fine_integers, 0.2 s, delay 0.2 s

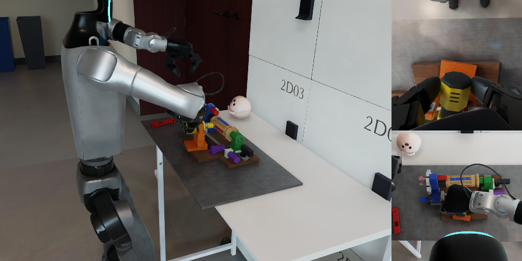R 261 27 81, -1 -9 -100, 1 100 -9, 33, tips -16 63 128, -16 105 125, -50 44 59. L 321 214 199, 16 -4 -99, 95 -25 17, 35, tips 10 61 124, 12 104 130, 46 41 54. Camera -90 -920 514, 34 85 -40, 93 -37 1
26054,2654,8090,-140,-31265,1485,3334,-1582,6335,12781,-1634,10542,12508,-5024,4393,5857,32116,21394,19862,23737,18400,1554,3475,1032,6132,12412,1187,10386,13030,4602,4050,5418

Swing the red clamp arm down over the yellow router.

25816,2631,7858,-217,-31303,1533,0,-1574,6390,12771,-1636,10548,12510,-5022,4395,5839,32117,21389,19859,23763,18372,1541,4011,1027,6150,12411,1186,10379,13028,4602,4051,5412
